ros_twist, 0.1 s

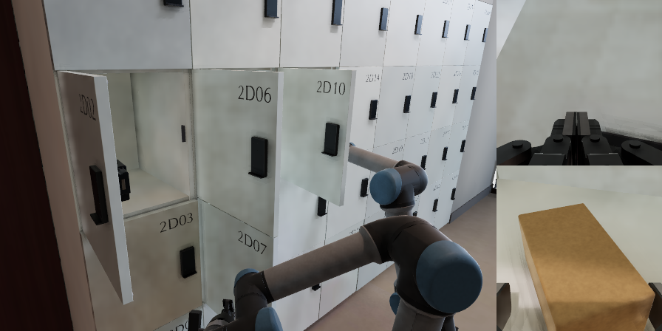R 822 -186 475, 88 21 -42, 24 -97 1, 85. L 286 497 203, 60 -67 -43, 29 -32 90, 1. Camera -333 959 888, 73 -62 -30, -65 -76 0

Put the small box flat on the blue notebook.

right_twist: {linear: {x: -0.032, y: 0.051, z: 0.000}, angular: {x: 0.00, y: 0.00, z: 0.00}}
right_gripper: {position: 0.085}
left_twist: {linear: {x: 0.000, y: 0.000, z: 0.000}, angular: {x: 0.00, y: 0.00, z: 0.00}}
left_gripper: {position: 0.000}
